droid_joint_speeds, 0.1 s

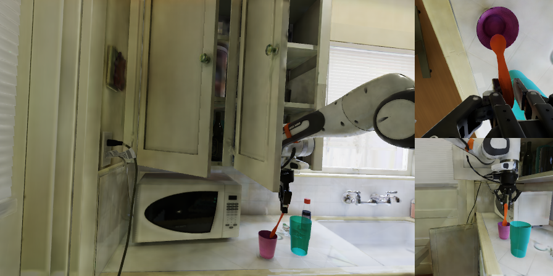R joints -4 15 -17 -95 3 109 109, 598 -213 199, -4 -1 -100, 76 -65 -3, 18. Camera 89 503 476, 84 -54 0, -54 -84 5

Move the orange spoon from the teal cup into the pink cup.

[0.01, 0.13, 0.04, -0.11, 0.03, 0.23, 0.02, 1.00]
